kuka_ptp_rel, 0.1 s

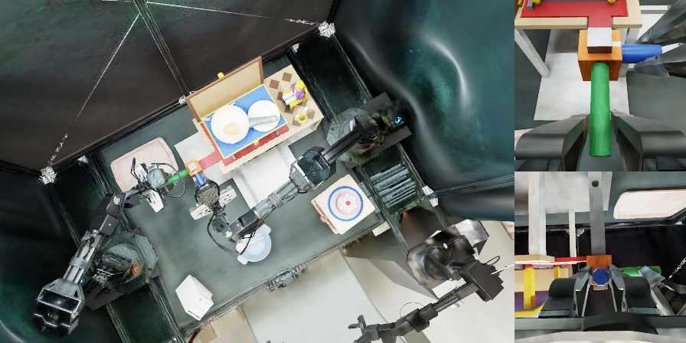R joints 9 47 -40 -66 94 103, 102 95 192, 92 4 -40, -2 100 5, 19. L joints 43 -25 44 138 -44 -113, 149 171 198, 2 -70 -71, -100 -2 -1, 18. Camera -109 9 1459, 12 -7 -99, -48 -88 0

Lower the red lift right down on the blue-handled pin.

R: PTP_REL {A1 0.32, A2 0.08, A3 -0.03, A4 0.00, A5 0.29, A6 0.17}
R: GRIP(6.2)
L: PTP_REL {A1 0.00, A2 -0.02, A3 -0.03, A4 0.03, A5 -0.04, A6 -0.05}
L: GRIP(12.9)
